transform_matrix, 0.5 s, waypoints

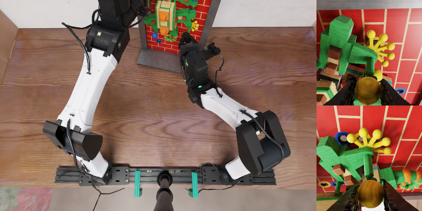R 488 -80 263, 99 7 -10, -9 -10 -99, 23. L 523 49 475, 91 -41 -7, 5 -5 100, 23. Camera 0 21 873, 34 1 -94, 0 -100 -1
right matrix: 0.082 -0.090 0.993 0.488 -0.992 -0.098 0.074 -0.080 0.091 -0.991 -0.097 0.263; gripper: 0.023
left matrix: 0.408 0.048 0.912 0.523 0.913 -0.054 -0.405 0.049 0.030 0.997 -0.066 0.475; gripper: 0.023

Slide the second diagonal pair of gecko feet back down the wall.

right matrix: 0.085 -0.085 0.993 0.484 -0.993 -0.092 0.077 -0.087 0.085 -0.992 -0.092 0.228; gripper: 0.012
left matrix: 0.410 0.036 0.912 0.522 0.912 -0.053 -0.408 0.059 0.033 0.998 -0.055 0.453; gripper: 0.012
